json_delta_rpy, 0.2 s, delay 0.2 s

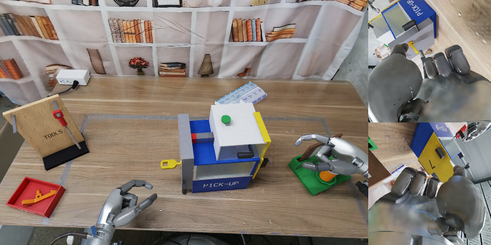R 448 -266 216, -1 93 -37, -100 -1 1, 58, tips -64 -122 239, -60 -192 240, -21 -135 138, -1 -137 134, 13 -143 127. L 367 157 149, 36 -92 -15, 80 39 -46, 31, tips -65 145 218, -64 186 218, -33 154 123, -15 157 118, 1 164 112. Camera 107 65 789, 63 0 -78, 0 -100 0

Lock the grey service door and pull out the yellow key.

{"right": {"grip": 0.63}, "left": {"position": {"x": 5.4, "y": 3.7, "z": 4.7}, "rotation": {"roll": -4.3, "pitch": 6.5, "yaw": -0.9}, "grip": 0.35}}
